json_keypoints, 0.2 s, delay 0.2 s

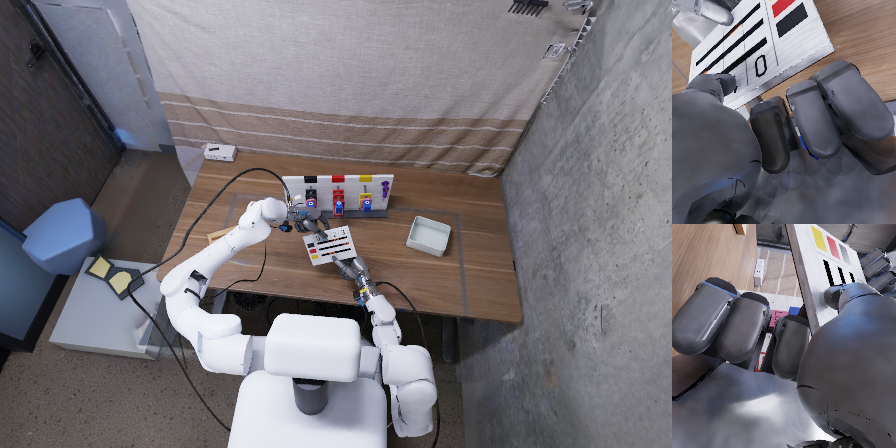R 451 -8 182, 24 90 37, -84 0 54, 8, tips -19 -154 230, -15 -166 229, -4 -138 138, 19 -142 130, 32 -145 124. L 494 15 250, -45 -55 -70, 84 -1 -54, 8, tips -43 157 224, -42 172 225, -18 138 131, 4 142 127, 23 144 123. Camera -184 -41 1394, 54 2 -84, 7 -100 2
{"right": {"points": [421.8, -115.9, 137.4, 462.6, -8.5, 174.6, 439.1, -8.4, 189.6], "thumb": [-19.0, -154.4, 230.0], "index": [-14.6, -165.8, 228.6], "middle": [-4.1, -138.0, 138.3], "ring": [18.7, -141.9, 130.0], "little": [32.4, -145.1, 124.0]}, "left": {"points": [548.8, 81.9, 333.6, 506.3, 15.2, 242.3, 482.4, 15.5, 257.6], "thumb": [-42.9, 157.1, 224.0], "index": [-41.8, 171.8, 225.0], "middle": [-18.4, 138.3, 130.7], "ring": [4.2, 142.3, 127.2], "little": [22.5, 144.4, 123.1]}}

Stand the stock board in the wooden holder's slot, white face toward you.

{"right": {"points": [423.3, -116.0, 137.3, 471.5, -8.4, 169.7, 431.6, -8.3, 194.7], "thumb": [-21.6, -147.4, 234.2], "index": [-16.9, -172.8, 232.5]}, "left": {"points": [548.2, 82.8, 332.1, 502.0, 16.1, 243.1, 485.2, 16.3, 253.9], "ring": [4.2, 142.2, 127.3], "little": [22.5, 144.6, 123.0]}}
